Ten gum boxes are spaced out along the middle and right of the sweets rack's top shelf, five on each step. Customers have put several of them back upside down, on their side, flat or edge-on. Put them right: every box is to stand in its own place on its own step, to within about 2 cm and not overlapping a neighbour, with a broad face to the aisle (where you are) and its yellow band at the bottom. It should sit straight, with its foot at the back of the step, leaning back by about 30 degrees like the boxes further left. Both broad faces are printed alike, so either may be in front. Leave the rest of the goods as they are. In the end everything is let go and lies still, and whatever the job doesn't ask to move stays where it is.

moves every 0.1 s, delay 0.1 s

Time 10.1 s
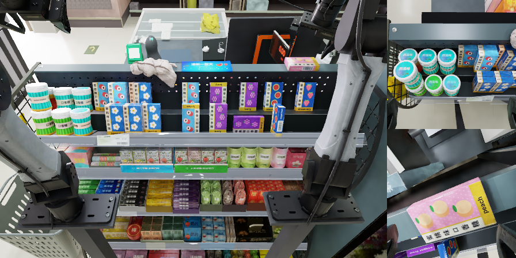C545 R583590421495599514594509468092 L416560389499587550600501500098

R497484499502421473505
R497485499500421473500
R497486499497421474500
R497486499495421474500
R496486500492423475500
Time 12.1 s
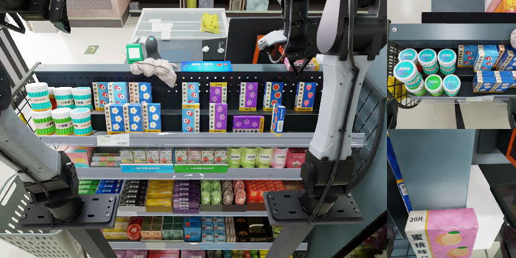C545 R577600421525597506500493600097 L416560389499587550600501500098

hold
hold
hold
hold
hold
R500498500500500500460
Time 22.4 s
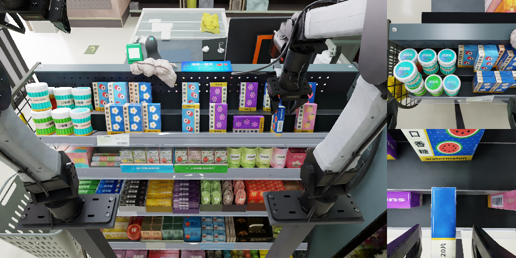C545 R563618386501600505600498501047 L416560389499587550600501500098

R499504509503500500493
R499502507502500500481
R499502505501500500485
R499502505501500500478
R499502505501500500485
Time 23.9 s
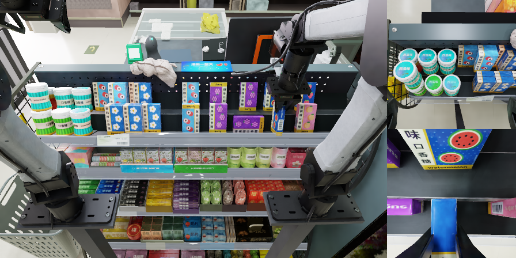C545 R562617388501599511600499503017 L416560389499587550600501500098

R490477494512457515500
R492485493509448517500
R492490490508442517500
R491490488507440518500
R490489489507439518500
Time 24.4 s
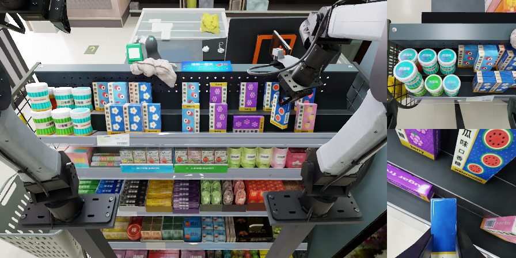C545 R563612386475596516583513554017 L416560389499587550600501500098

R491485493508439518500
R492488495510440518500
R492493494509441518500
R493502493506447517500
R493507494504453516500
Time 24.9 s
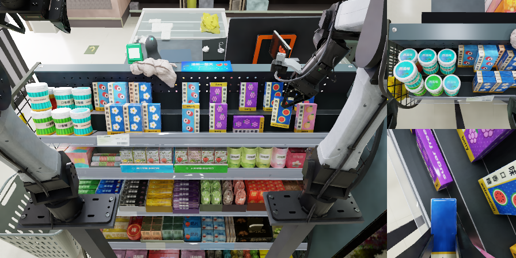C545 R564613388457590498534518592017 L416560389499587550600501500098

R493503494502469513500
R493497494500482510500
R493490494500492508500
R493487494499496507500
R493488494499498507500
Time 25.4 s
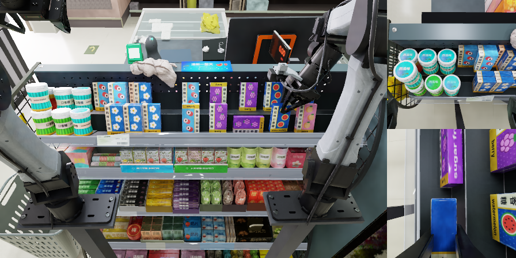C545 R564618388453587485501517598017 L416560389499587550600501500098

R493488494498499506500
R493488494498500506500
R493488494498500506500
R494489494497500506500
R496492494497500504500
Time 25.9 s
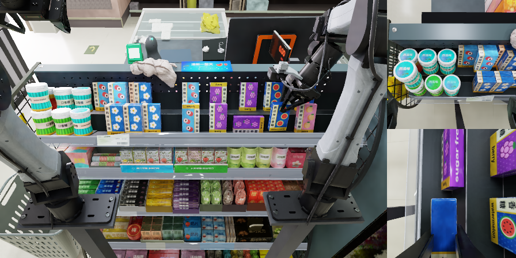C545 R563617388451586485500517599017 L416560389499587550600501500098

R498495495498500503500
R499498496
R500500498
hold
hold
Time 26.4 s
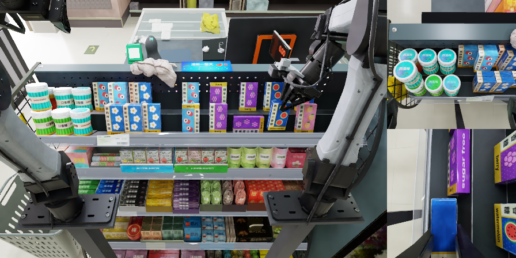C545 R562615387448584483499519598017 L416560389499587550600501500098

hold
R501503500
R501505501
R501510501
R502515502
R502516502
R502516502
R502511502
R501508501
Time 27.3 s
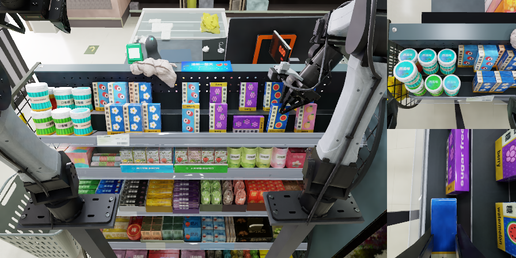C545 R563618387448583483499520598017 L416560389499587550600501500098

R501507500501500499514
R501507500500500499509
R501506500
R501506500
R501505500
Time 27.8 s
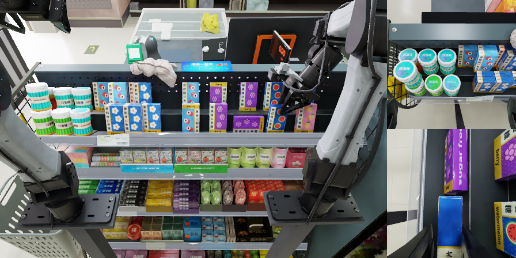C545 R563618387448584483499519598026 L416560389499587550600501500098

R501504500
R501503500
R500501502502501499500
R500499503503502500500
R500495508507503500500
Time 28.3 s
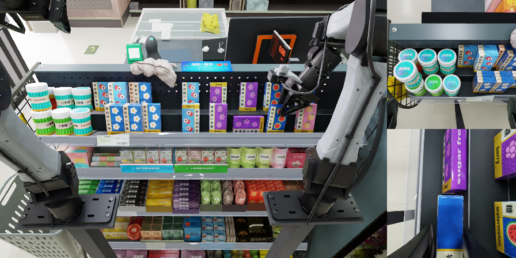C545 R563620388448584484499518598026 L416560389499587550600501500098

R500491513511504500500
R500489514512504500500
R500487513512503499500
R499488510509503500500
R499490505505502500500
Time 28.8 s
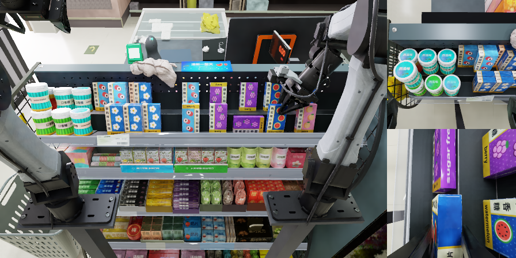C545 R563620390448585492501511599026 L416560389499587550600501500098

R498485501503502501500
R497478498502502501500
R497461497503502501500
R497446497503503501500
R496442503505505501500
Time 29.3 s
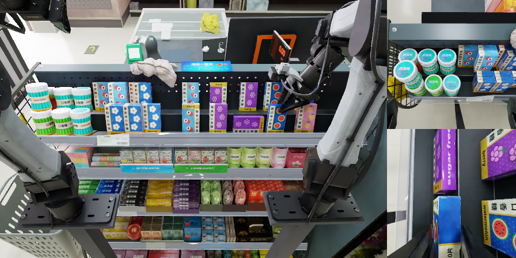C545 R563616390449585493502509600026 L416560389499587550600501500098

R495446504506507500500
R490466504503517497500
R486482505501526494500
R483492508502544492522
R484499511505559489522
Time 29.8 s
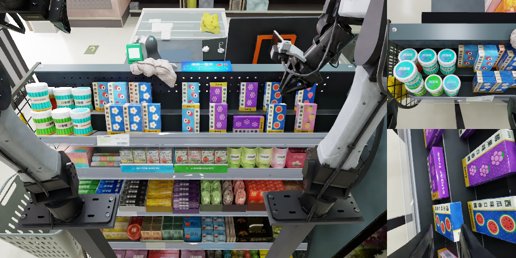C545 R560604391452587505518505598031 L416560389499587550600501500098

R487498515511571491535
R490493521518578494524
R492490524525581502533
R492488524531583508521
R488487521535578514518
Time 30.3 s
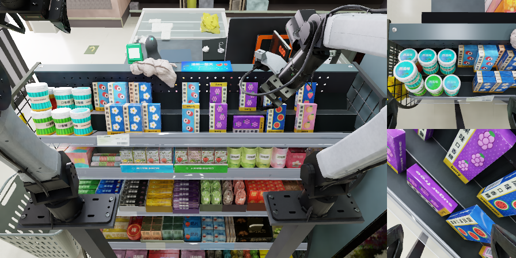C545 R551609386478591534576494565086 L416560389499587550600501500098

R484484519540573519508
R483483519537557520500
R485481519533542519500
R491483522526527516500
R492488522520515512500
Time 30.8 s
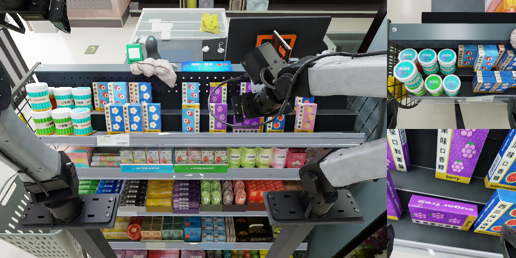C545 R543614384501576564599492508098 L416560389499587550600501500098

R494501519515509509500
R494510517513505507500
R494508515512504506500
R493500516512503506500
R491487519513503507500
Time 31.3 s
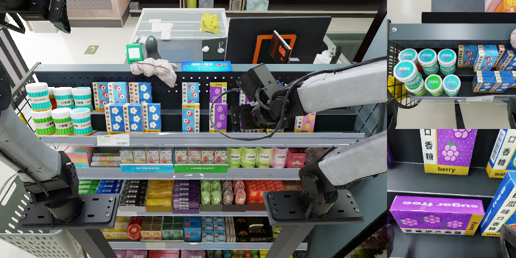C545 R544625384503575566600493503098 L416560389499587550600501500098

R491481519513503506500
R492480516512503505500
R494481514510503505500
R495482513510503504500
R495482513510503504500
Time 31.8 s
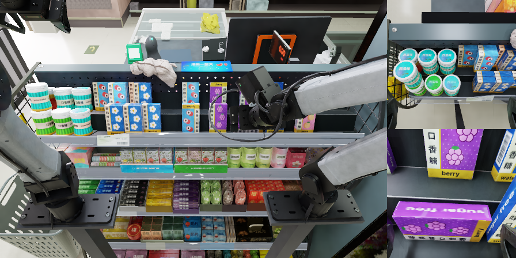C545 R543625386502573568600495503098 L416560389499587550600501500098

R496483512509503504500
R496487509507502503500
R497490506504501503500
R498493504503501502500
R499496502
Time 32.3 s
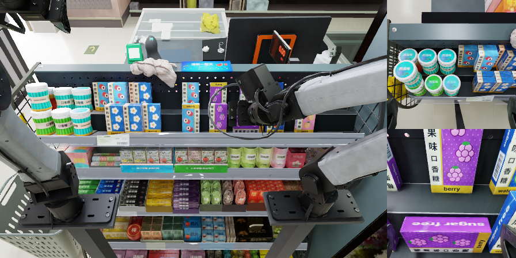C545 R542621388502568573600498500098 L416560389499587550600501500098

R499498501
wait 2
R499500501
R499500502499499501500
R500505501
R500510500
R500516499
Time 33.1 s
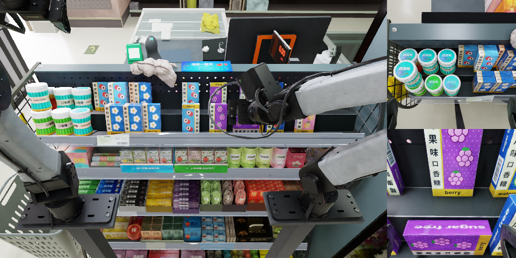C545 R541620389501567574600499499098 L416560389499587550600501500098

R502523498
R503528496497498499500
R503527496497498499500
R500520498
R499514499
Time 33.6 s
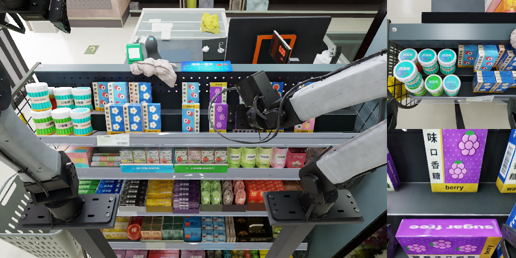C545 R541626389501567574600500499098 L416560389499587550600501500098

R499510499
R501509497
R502509496
R502510495497499498500
R502510495497499498500
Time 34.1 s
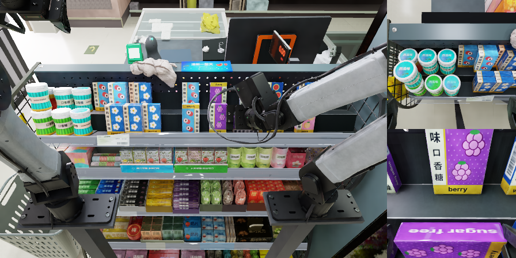C545 R540626390500566575600501499098 L416560389499587550600501500098

R502510495497499498500
R503507496
R501504497
R500502499
hold
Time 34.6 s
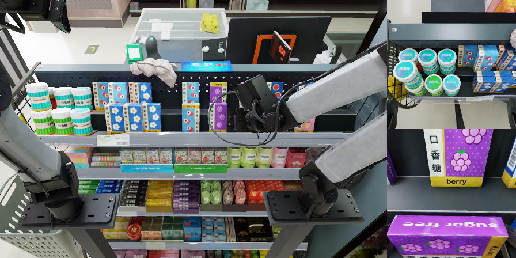C545 R541628389500568574600499500098 L416560389499587550600501500098

hold
hold
hold
R500500499500500500485
R501500500500500500485
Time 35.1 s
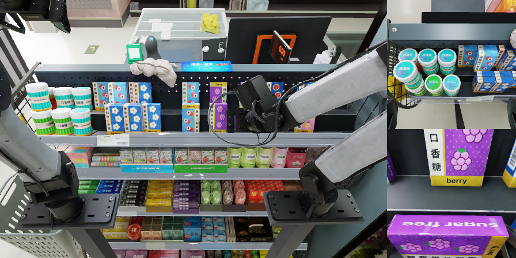C545 R541629389500568573600499500095 L416560389499587550600501500098

R501500500500500500492
R501500500500500500494
R500500499500500500494
R500500500500500500494
R505499493496500498504
R510498486493501495500
R511483478488500494500
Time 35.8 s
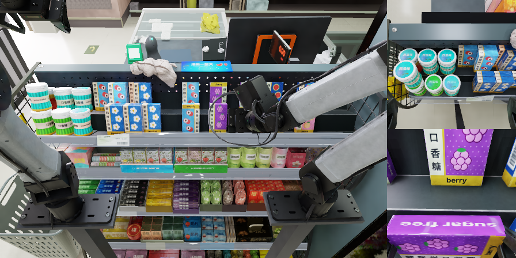C545 R541628389500568573600499500090 L416560389499587550600501500098

R510470473484499493500
R505452479480497495500
R501442484477496498500
R503444504473496499500
R508450520471497499500
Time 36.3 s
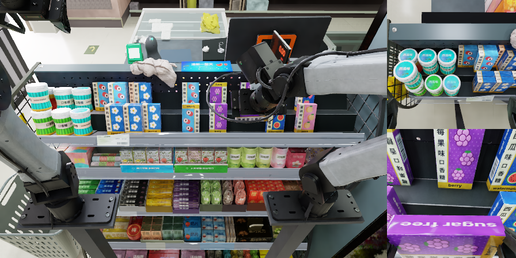C545 R541607387499579561600499503090 L416560389499587550600501500098

R513462533468497497500
R513468536466496497500
R513468541468496499500
R513468544470497500500
R510483538476498500500
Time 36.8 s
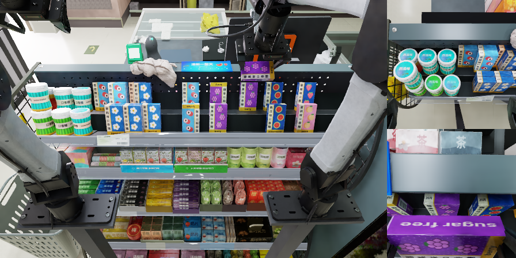C545 R546592411502594534600498500090 L416560389499587550600501500098

R507498532481499500500
R504512510485499500500
R502515500490499500500
R502509492493499500500
R501502492496500500500
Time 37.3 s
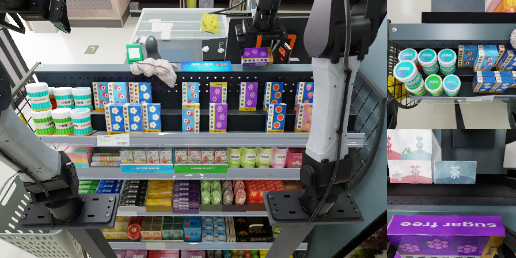C545 R548593425502598520600498501090 L416560389499587550600501500098

R501501493497500500500
R502501493497500500500
R502501493497500500500
R501499494
R501499495
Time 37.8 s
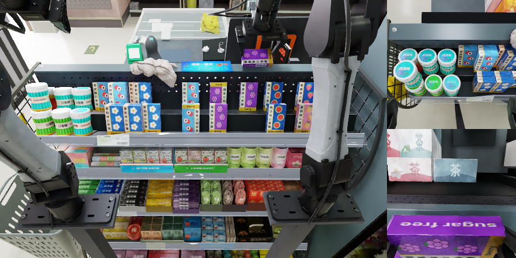C545 R548594425502598518600498501090 L416560389499587550600501500098

R501499496
R501498498
R501498499
R500498500
R500498501
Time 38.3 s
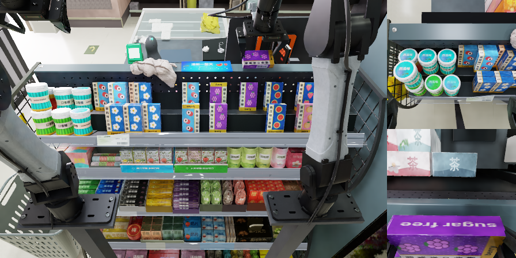C545 R548594423502599516600498501090 L416560389499587550600501500098

R500498501
R500498501
R500498501
R500498501
R500498501
R500498501
R500498501
R500498501
R500498501
R499498501
R499498501
R499498501
R499498501
R500502500498500500500
R500507498495500500500
R500511498493500500500
R500517498490500500500
R501520498490500500500
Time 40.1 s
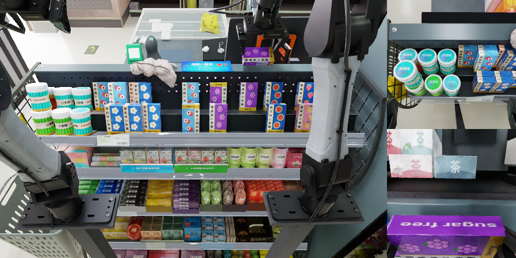C545 R548592424501599517600499501090 L416560389499587550600501500098

R501520498492500499500
R501516496493500499514
R501513496495500499509
R501513496495500499507
R500513496495500499500
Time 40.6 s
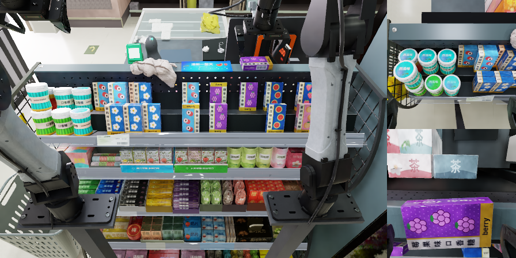C545 R548593424501599514600499501098 L416560389499587550600501500098

R501513496495500499500
R501513496495500499500
R502503497499497498500
R503491498503494497500
R503475500509479492500
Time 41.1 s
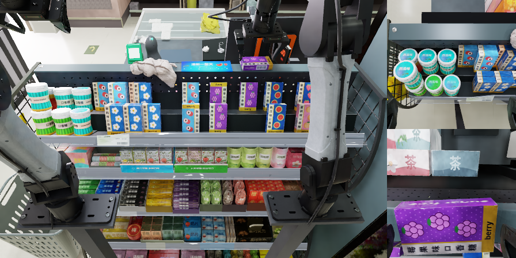C545 R548596424501599511600498502098 L416560389499587550600501500098

R503463501513465487500
R501464500512446480500
R496469499509431475500
R491481498503424471500
R489491498498422469500
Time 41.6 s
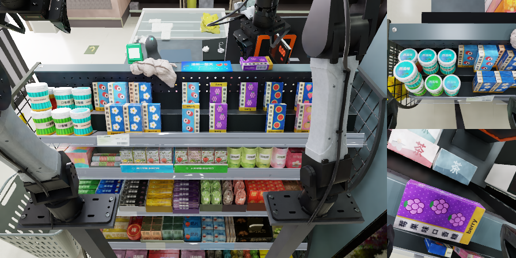C545 R548590423510598519584482551098 L416560389499587550600501500098

R489495499495426470500
R489496499493430471500
R490502500493447478500
R492511499492463485500
R496521500492480491500
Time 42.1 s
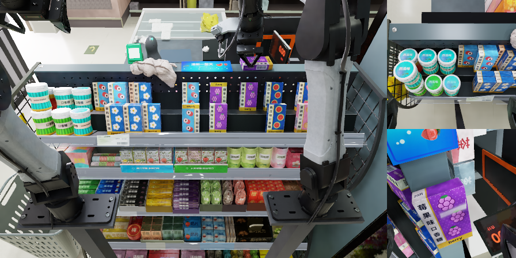C545 R543591421521595522511475596098 L416560389499587550600501500098

R498528501492492495500
R498524502494497497500
R498517502497499499500
R499507502
R498501501
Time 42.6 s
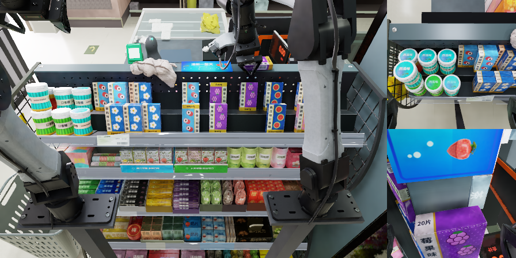C545 R542600421524596515500484599098 L416560389499587550600501500098

R498499501
R498499500
R498499500
R498499500
R498499500
hold
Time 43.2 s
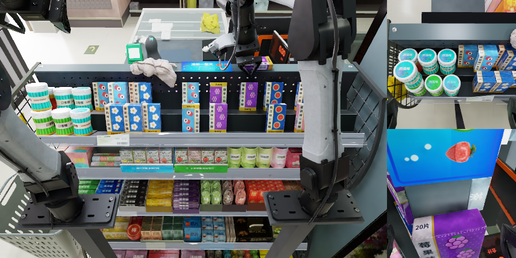C545 R542601421524596516499484599098 L416560389499587550600501500098

hold
hold
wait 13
R500499500500500500460
R500499500500500500460
R500498500500500500466
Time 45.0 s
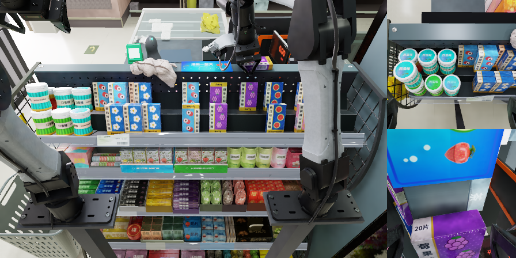C545 R542601421524596516499484599069 L416560389499587550600501500098

R500498500500500500486
R500499500500500500492
R500499500500500500493
R500499500500500500494
R500499500500500500494
R501491501503502500504
R501483501506504500500
R501472499517514503500
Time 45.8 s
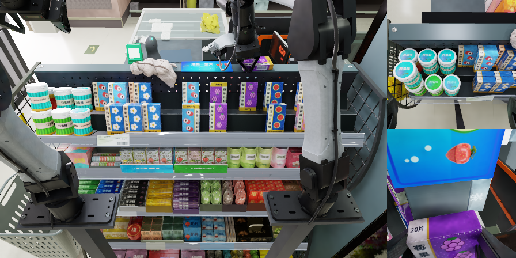C545 R542601421524596516499484599052 L416560389499587550600501500098

R500461497527524507500
R499468490535537514500
R499481488538547520500
R499499487537551524500
R498506489537553527500
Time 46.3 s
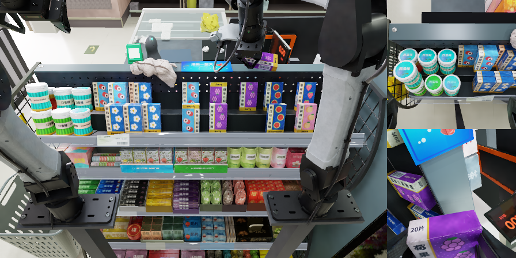C545 R543593412522591535533460585052 L416560389499587550600501500098

R497507491537552531500
R498503491539552534500
R498499492540551537500
R497497493540550540500
R495505494538545541500
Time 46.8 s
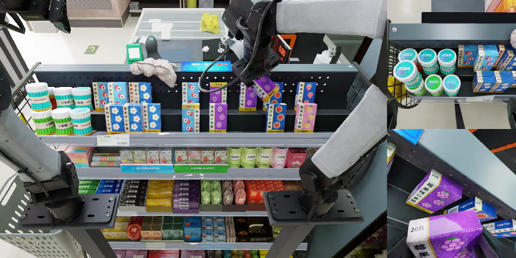C545 R543599400520582554583456535052 L416560389499587550600501500098

R495512494537542542500
R496524496530532534500
R496531499523523526500
R496523507517514516500
R495514511513508510500
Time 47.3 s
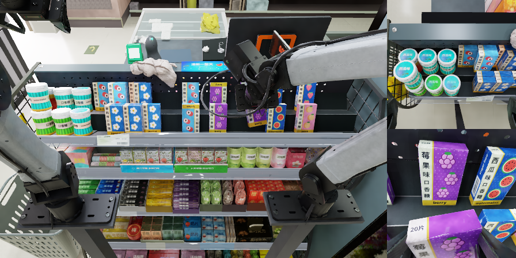C545 R543613390517572568598483493052 L416560389499587550600501500098

R494500515511506507500
R495496513509505504500
R498495510508504503500
R499496509507504502500
R500497508506504501500
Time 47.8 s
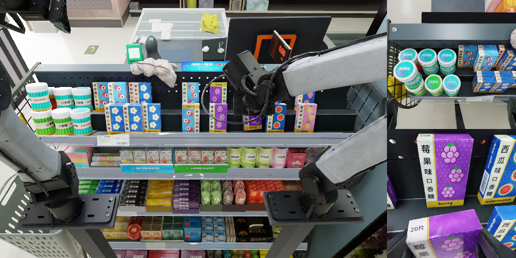C545 R542616392515569571599489489052 L416560389499587550600501500098

R501497507506504501500
R501498505504503501500
R501498504503502501500
R500499502
hold
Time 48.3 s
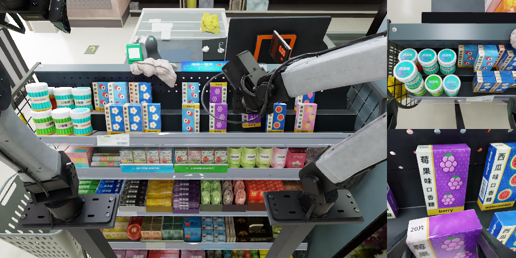C545 R542615393516566574599491486052 L416560389499587550600501500098

hold
hold
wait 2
R500503500501500499500
R501505501
R501512501503500499500
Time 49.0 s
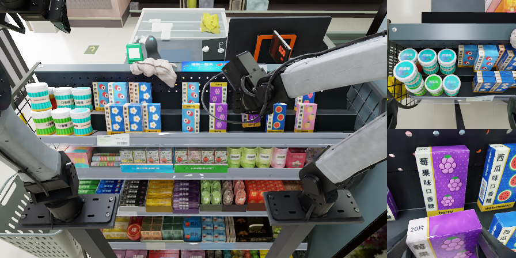C545 R542615393517565574598491485052 L416560389499587550600501500098

R500516501505500500500
R499514501505500500500
R497509503505499501500
R496502504504499502500
R497501502
